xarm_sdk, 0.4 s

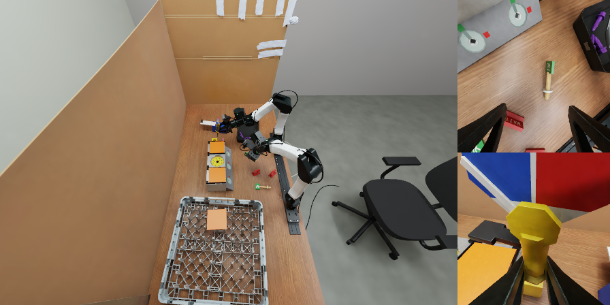R 452 -256 189, 94 21 -27, 22 -97 1, 23. L 224 -66 151, 24 -41 -88, -56 -80 22, 71. Camera 379 622 1060, 0 -61 -79, -100 0 0
right.set_servo_cartesian([451.6, -256.5, 189.5, 178.0, -74.4, 14.8])
right.set_gripper_position(213)
left.set_servo_cartesian([224.1, -65.9, 150.7, 166.0, -24.8, -29.3])
left.set_gripper_position(651)

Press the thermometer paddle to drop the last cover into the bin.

right.set_servo_cartesian([476.1, -248.5, 174.3, 177.6, -74.8, 15.0])
right.set_gripper_position(0)
left.set_servo_cartesian([213.0, -12.3, 137.0, 167.5, -15.4, -22.4])
left.set_gripper_position(664)
